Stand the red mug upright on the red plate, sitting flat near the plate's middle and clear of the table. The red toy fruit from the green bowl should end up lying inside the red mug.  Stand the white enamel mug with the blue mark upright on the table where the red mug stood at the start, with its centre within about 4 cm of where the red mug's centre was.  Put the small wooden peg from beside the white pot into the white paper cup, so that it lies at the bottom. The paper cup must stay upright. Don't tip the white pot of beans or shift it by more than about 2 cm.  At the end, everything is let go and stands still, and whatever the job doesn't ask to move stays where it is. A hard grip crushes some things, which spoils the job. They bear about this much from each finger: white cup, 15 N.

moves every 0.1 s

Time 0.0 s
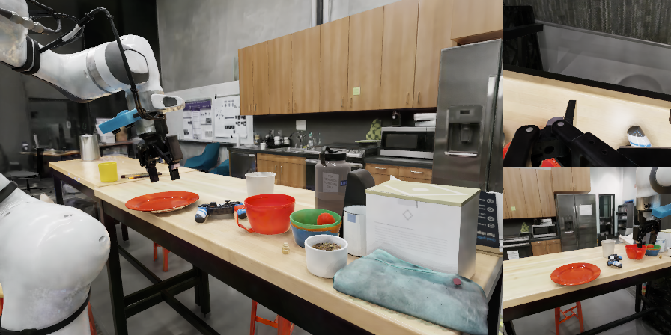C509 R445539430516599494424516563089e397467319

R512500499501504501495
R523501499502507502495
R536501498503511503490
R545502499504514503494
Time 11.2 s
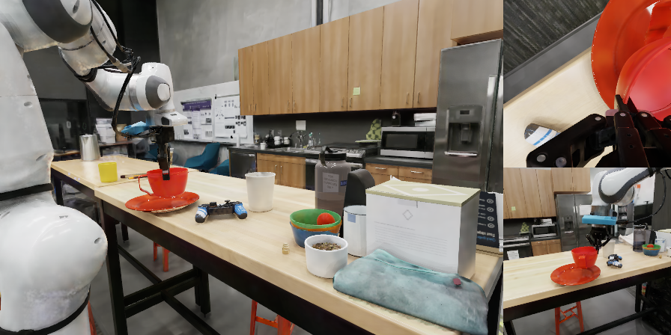C509 R428546486496599511483489598003e417459361

R484508524
R487507520
R488506518
R491505517
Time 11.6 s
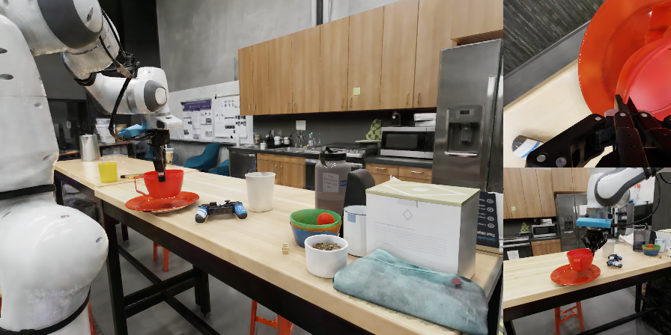C509 R423548490496599511483489598003e418459365

R492505516
R492504515
R493504515
R493504514
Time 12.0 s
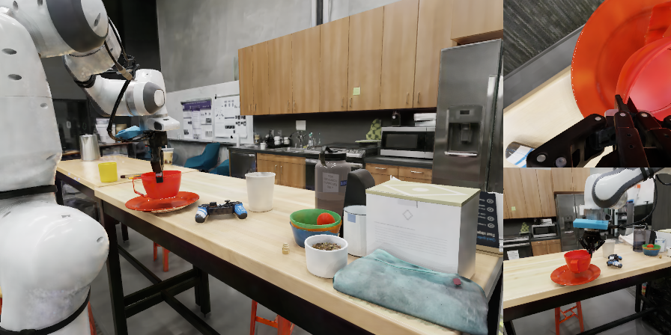C509 R421549492496599511483489598003e419460367

R493504514
R494504513
R497503511
R499502510
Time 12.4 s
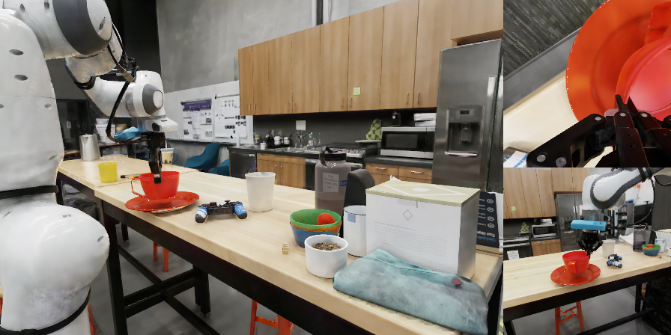C509 R419549493496599510483489598003e420460369

R500501509
R501501508
R501501508
R500501507
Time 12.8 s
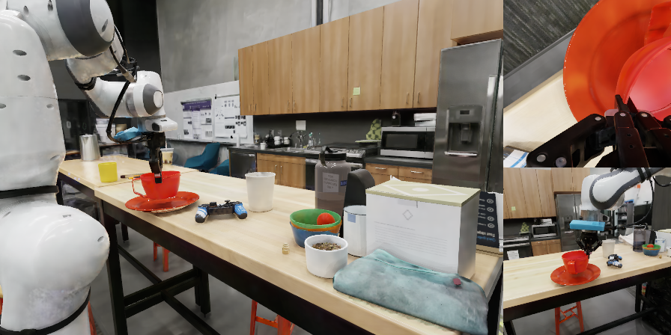C509 R419549495498599511484489598003e420460370

R499501505
R500501503
R500500500
hold
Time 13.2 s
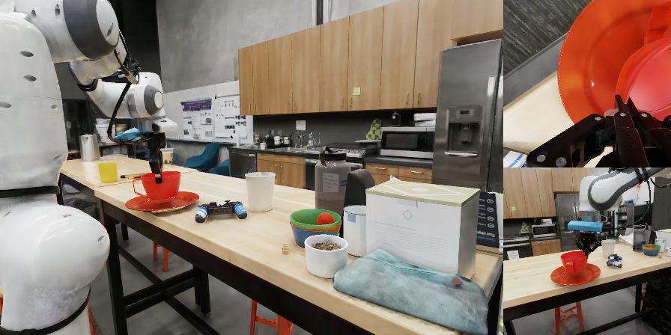C509 R419550496498599510484489598003e421461371

R500499498
R500499497
R500499497
R500499497
R500499497
R500499497
R501499497
R501499497
R501499497
R501499497
R501500497
R501500498
hold
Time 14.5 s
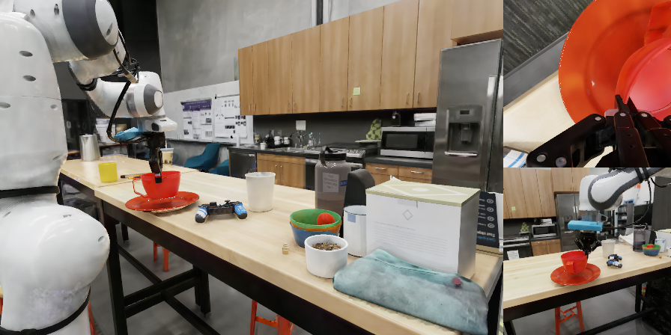C509 R419550496498599510484490598003e421461371

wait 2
R500507499
R499512500
R499516500
R499514502
R499514505
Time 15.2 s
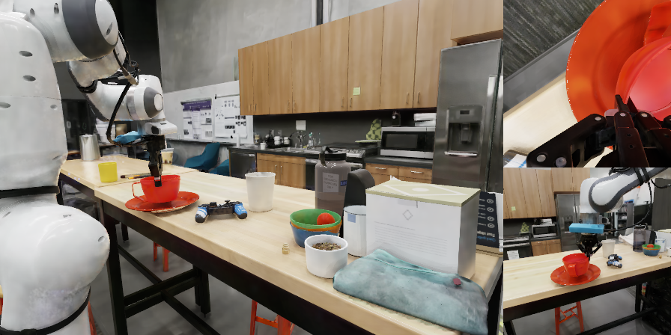C509 R419553494498600508484492598003e421461371

R499513508
R498513509
R498514510
R498515510
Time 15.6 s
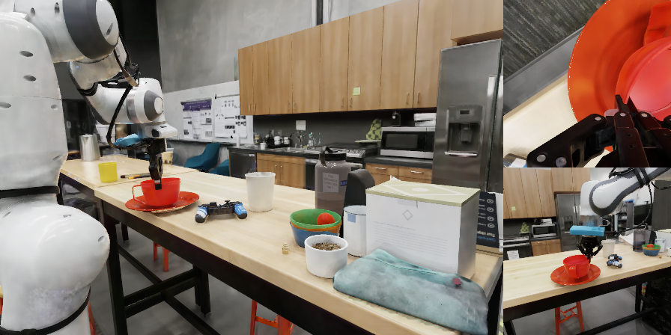C509 R419555493499600508484492598003e421461371

R498512511
R498509511
R497506511
R497505510
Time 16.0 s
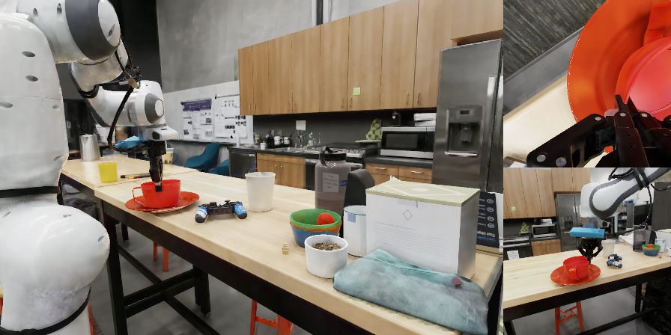C509 R419556494498600508484492598003e422461372

R497505510
R497505508
R498504505
R499502503
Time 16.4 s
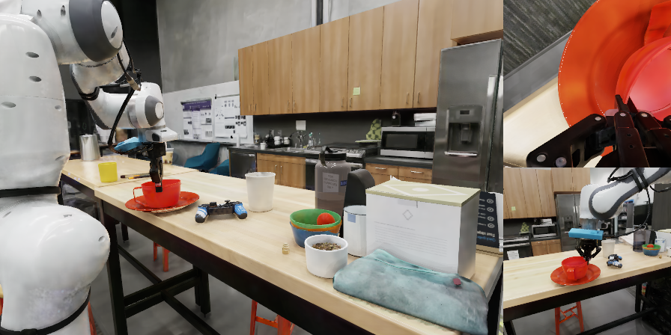C509 R419557496498599510484490598003e422461373

hold
hold
hold
R500500500499500500528
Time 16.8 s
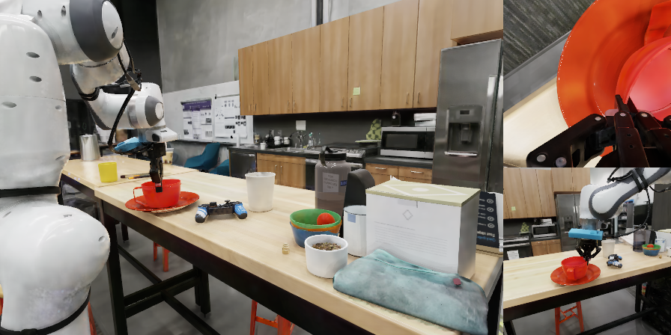C509 R419558496498599510484489598004e422461373

R500500500499500500528
R500500500499500500526
R500499500499500501516
R500499500500500501507
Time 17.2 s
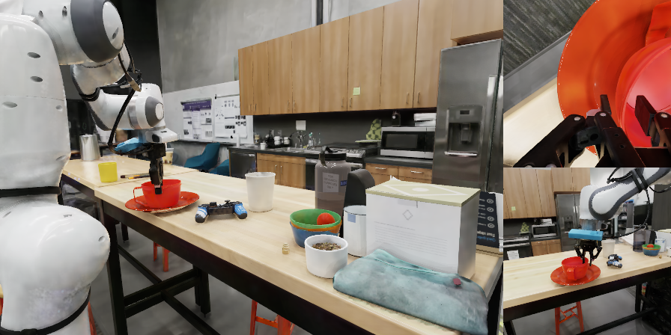C509 R418558496498599510484490598032e422462373

hold
hold
hold
hold
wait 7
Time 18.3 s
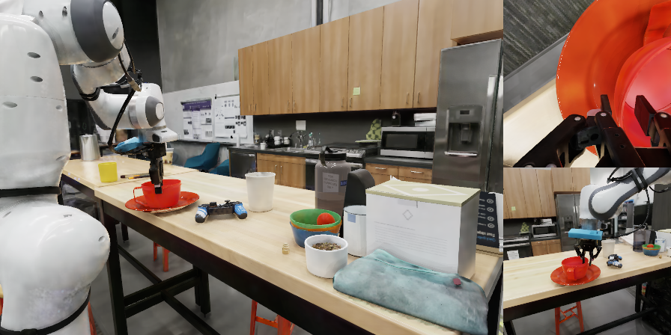C509 R418558496498599510485489598031e422462373

hold
hold
R501487498
R501474496
R503461493499497499500
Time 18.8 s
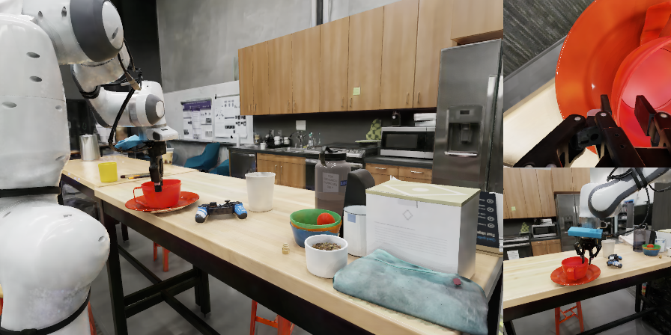C509 R418555496497599510484489598031e422461373

R505453489499495498500
R511452483498494498500
R516454478498493498500
R523462473498493498500
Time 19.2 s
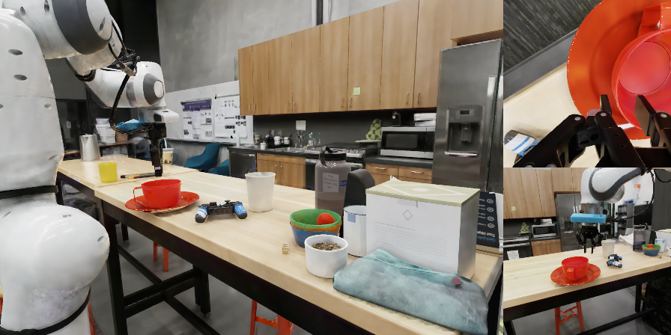C509 R421541493497600509478491597031e420460368

R528469470499493499500
R532477467499493499500
R534483464499494499500
R536491462498494498500
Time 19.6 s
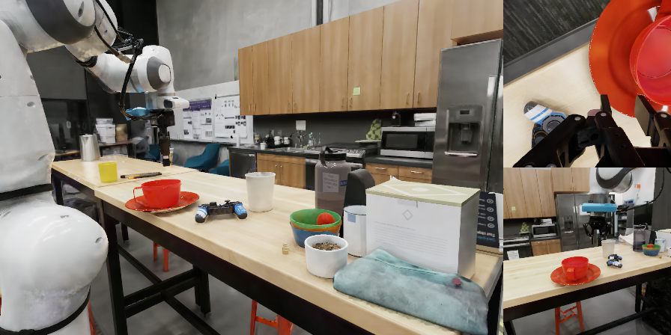C509 R431533486497600508471491595031e417459361

R536495460498495498500
R535499459499495498500
R535500459499495498500
R536501459499495498500
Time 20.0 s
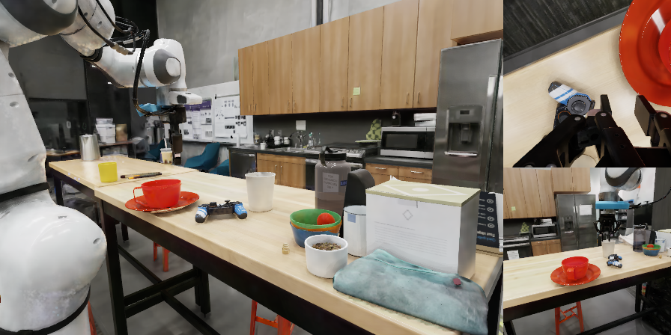C509 R442532477497600507465493593031e415458355

R536501459499495498500
R536501460499495498500
R535501460499494498500
R535502461499494498500
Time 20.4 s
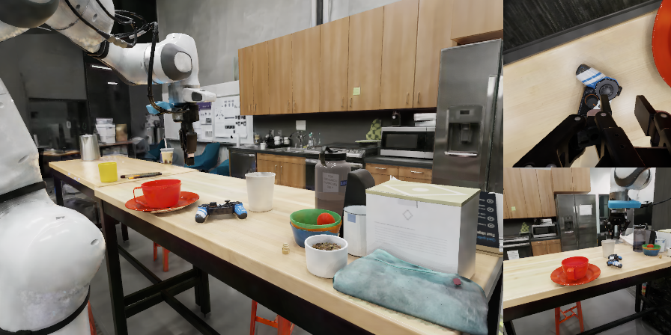C509 R453531467497600506460494591031e414458350

R536502462498494498500
R537503463498495498500
R538503463498495498500
R539504464498495497500
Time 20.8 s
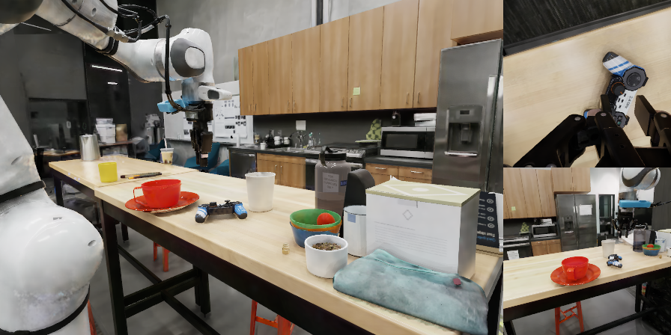C509 R464531458496600506454493589031e413458347

R540504464498494497500
R541504464497494496500
R542505463497494496500
R542505464497494496500
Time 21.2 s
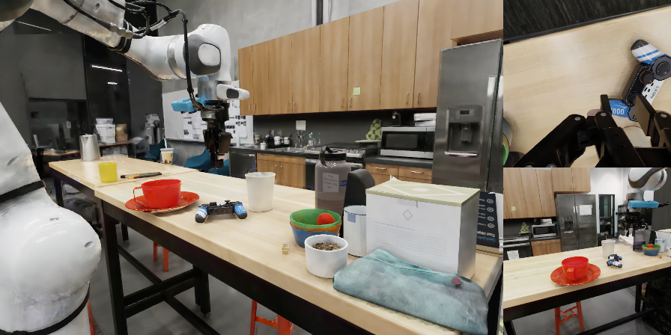C509 R476532450496600505449493586031e414458345

R542506465497494496500
R543506465496494495500
R543506466496494495500
R543507468496494496500
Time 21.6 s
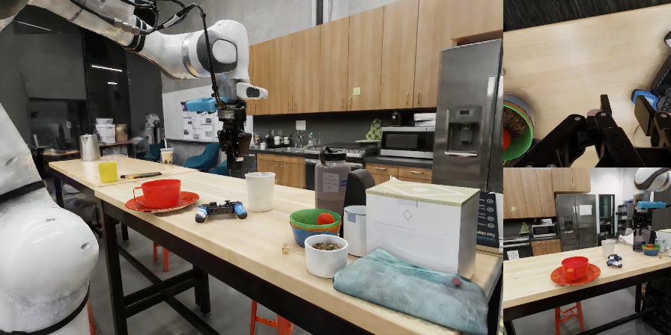C509 R488533442497600505444494583031e415458345

R544508470496494496500
R545509471496494496500
R547510473496494496500
R549509476496494496500
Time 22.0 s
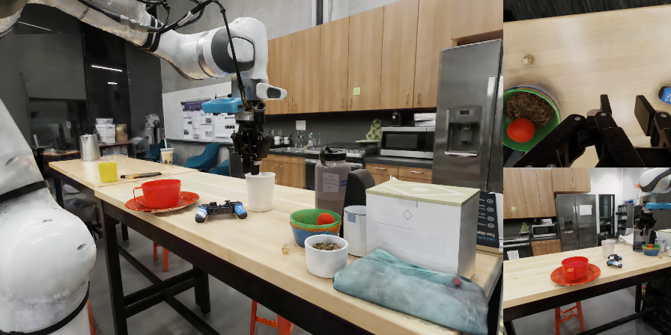C509 R498534434497600504440495580031e417458345

R551509478497493496500
R553508480497493495500
R554509481497494495500
R555509482497494495500
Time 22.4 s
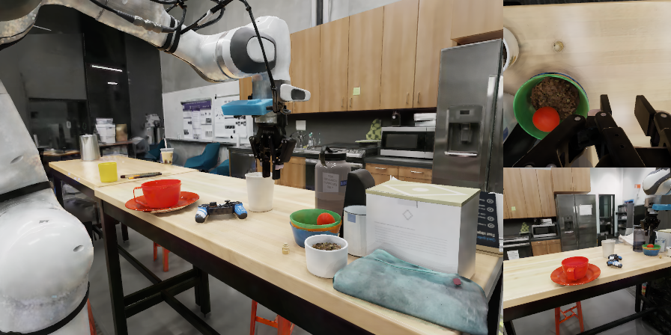C509 R511537426497600503435496576031e421458347

R555510482496494495500
R555510483496493495500
R556510483496493495500
R556510483496494495500
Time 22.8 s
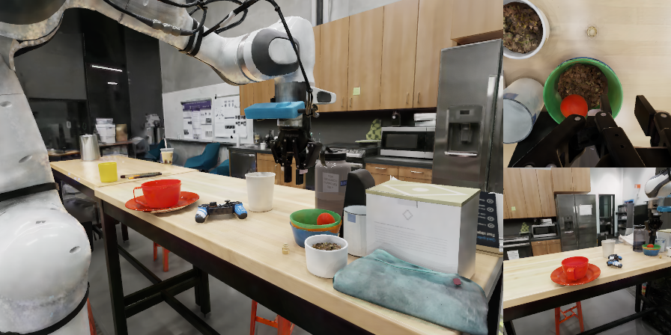C509 R524539420497600502430497572031e427458351

R556510482496494495500
R543508488496495496500
R540507489496495496500
R537506491497496496500
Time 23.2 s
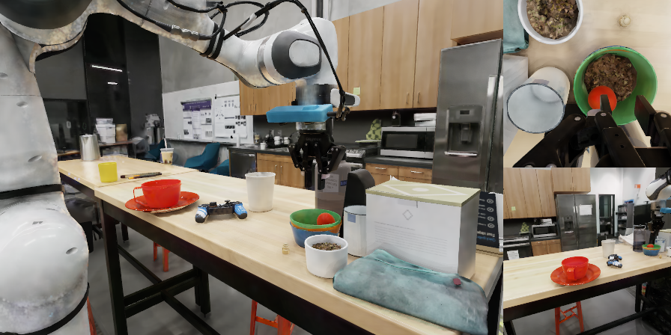C509 R534541416498600501427498569031e432459355

R536506490497496495500
R531505492497497496500
R528505493497497496500
R525504495497498496500
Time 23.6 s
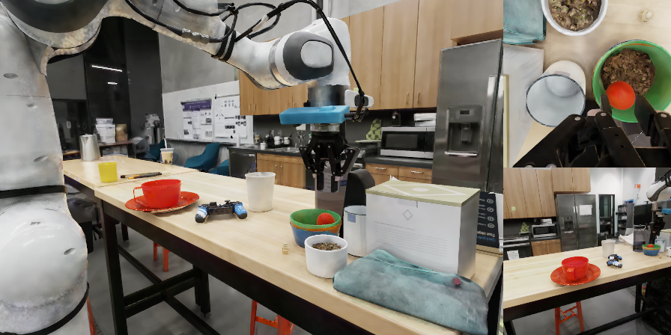C509 R541542413498600500425499566031e436460357

R523504495497498496500
R522504495498498496500
R521504495498498496500
R521504495498498496500
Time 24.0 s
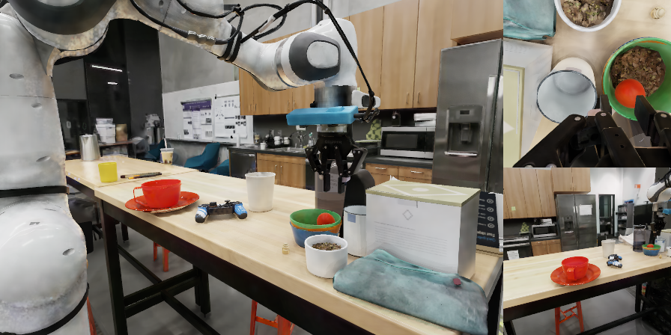C509 R544543412499600500424499565031e438460358

R520504496498498496500
R519503497498499497500
R516503498498499497500
R514503499498500497500
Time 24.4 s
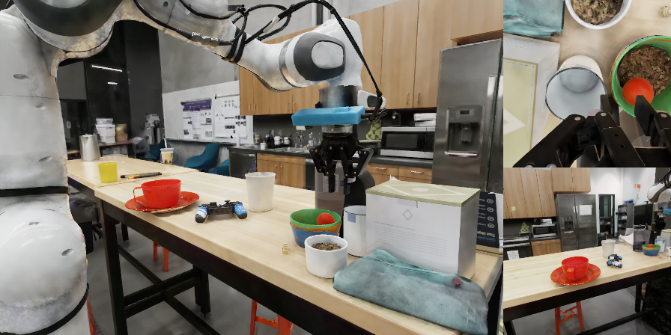C509 R546543411499600499423500564031e439461359

R511503500498500497500
R510502500498500497500
R510502500498500497500
R510502500498500497500
R509502500498500497500
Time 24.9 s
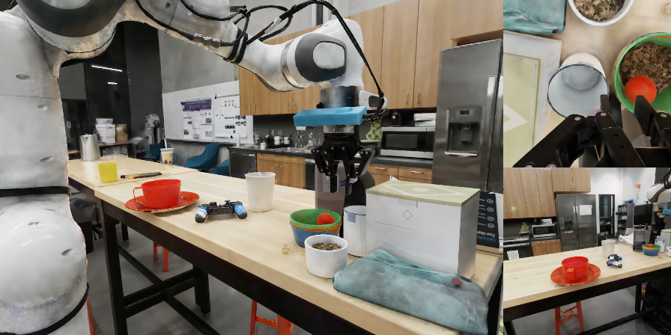C509 R548543411500600499423501564031e440461360

R507502499498500498500
R504501499
hold
hold
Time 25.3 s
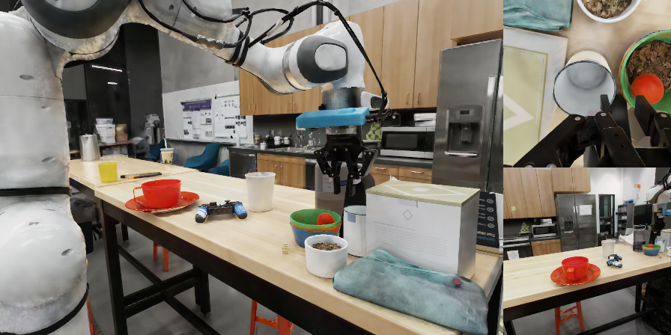C509 R549544411501600498423503564031e441461360

hold
hold
hold
hold
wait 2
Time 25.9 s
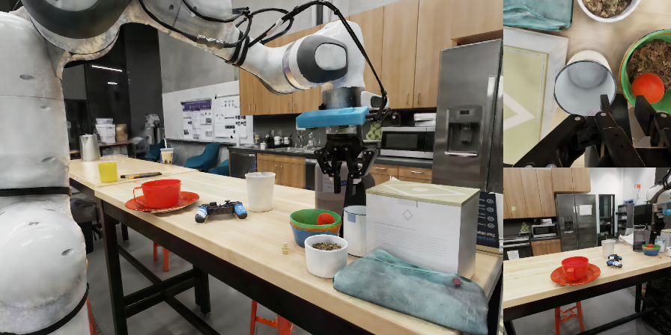C509 R550544411502600498423503564031e441461360

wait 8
R500509499
R501517498
R502521498
R502523499
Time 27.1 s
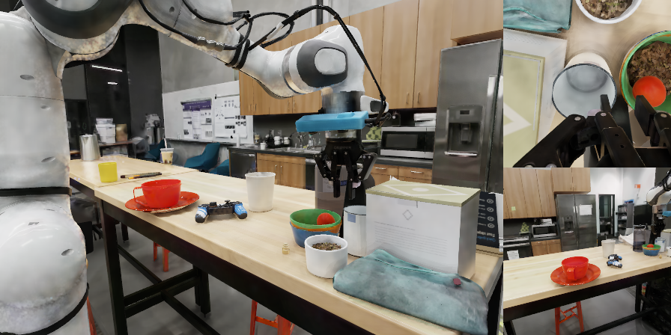C509 R549547410501600497423503564031e441461360

R503522500
R503519500
R503517500
R503514500
